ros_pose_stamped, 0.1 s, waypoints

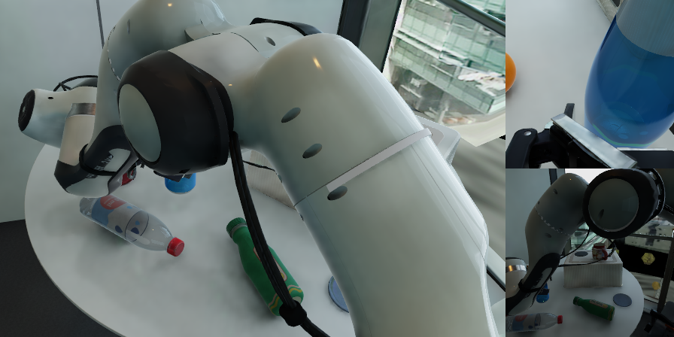R 689 219 67, 38 -70 -60, -88 -48 1, 88. Camera -123 217 702, 77 -14 -62, -12 -99 8
pose: {position: {x: 0.6889, y: 0.2189, z: 0.0667}, orientation: {x: 0.770, y: -0.457, z: 0.381, w: 0.231}}
gripper: {position: 0.0880}

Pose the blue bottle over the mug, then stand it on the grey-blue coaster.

pose: {position: {x: 0.6888, y: 0.2192, z: 0.0669}, orientation: {x: 0.770, y: -0.457, z: 0.381, w: 0.230}}
